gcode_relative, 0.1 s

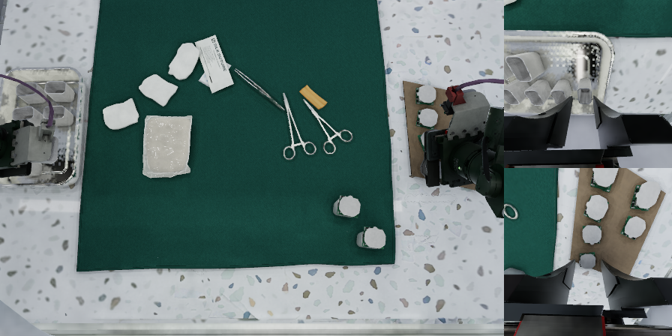R 366 -332 37, 51 9 -85, 19 -98 1, 54. L 371 459 56, 3 -27 -96, -100 -4 -2, 40. Camera 160 8 843, 24 2 -97, 0 -100 -2

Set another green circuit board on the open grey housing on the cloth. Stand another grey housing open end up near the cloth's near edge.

T1 G91 G1 X-1.0 Y0.2 Z-0.9 A-0.1 B0.2 C0.0 S54.1
T2 G91 G1 X-0.3 Y0.1 Z0.3 A0.0 B0.0 C0.0 S40.0
